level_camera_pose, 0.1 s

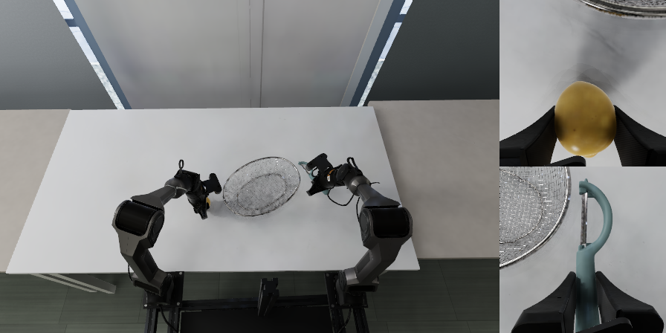R 241 982 514, -24 89 38, 78 -5 62, 20. L -192 1020 442, 3 100 8, 38 6 -92, 52. Camera 1058, -1 86 51, 100 1 0
R560745379476589538578495562020 L452755360503600508538506408052

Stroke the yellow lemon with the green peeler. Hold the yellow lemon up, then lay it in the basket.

R560745379476589538578495562000 L451753362517597516552505415010
